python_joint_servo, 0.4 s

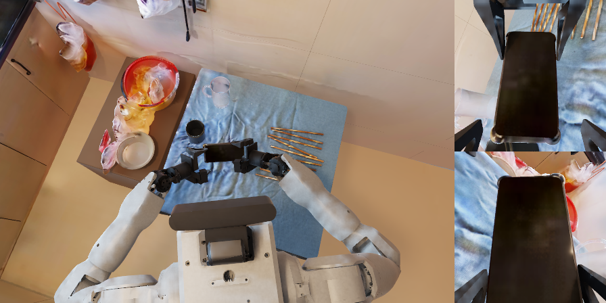R joints 1 -41 30 115 23 -3 36, 464 -59 157, 45 73 -51, 76 -2 65, 81. L joints -5 42 -26 -121 -23 3 38, 433 54 188, 43 -76 -49, -75 1 -67, 88. Camera 78 -6 1330, 32 -2 -95, -10 -99 -1
right.servo_j([0.026, -0.713, 0.522, 2.003, 0.393, -0.051, 0.622])
right.gripper.move(0.081)
left.servo_j([-0.095, 0.734, -0.462, -2.113, -0.400, 0.048, 0.668])
left.gripper.move(0.088)

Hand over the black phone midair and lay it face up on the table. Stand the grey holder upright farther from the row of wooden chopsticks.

right.servo_j([0.033, -0.715, 0.530, 2.013, 0.404, -0.058, 0.619])
right.gripper.move(0.040)
left.servo_j([-0.084, 0.717, -0.474, -2.101, -0.412, 0.064, 0.670])
left.gripper.move(0.090)
